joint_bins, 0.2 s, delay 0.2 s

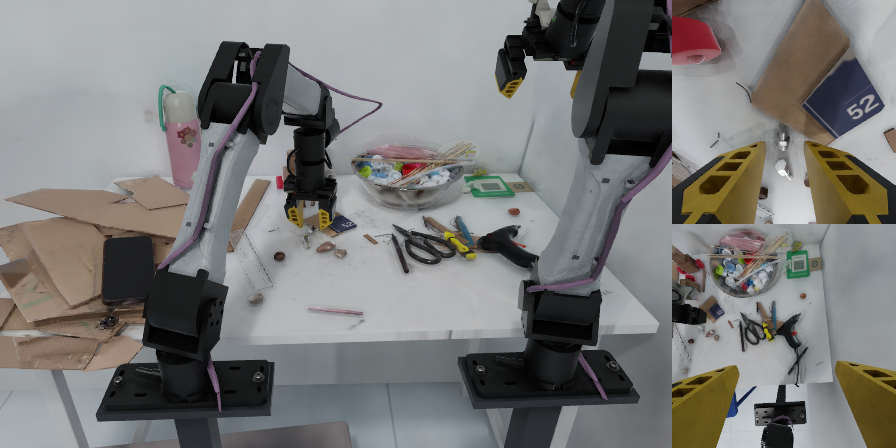R joints -13 76 99 -84 -6 -10, 271 -277 320, 47 0 -88, -2 -100 -1, 94. L joints -20 133 105 -63 0 -8, 415 75 24, 0 0 -100, -21 -98 0, 38. Camera -477 65 509, 88 -4 -48, -4 -100 0

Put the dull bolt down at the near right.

128 128 128 128 128 128 255 127 128 128 128 128 127 89
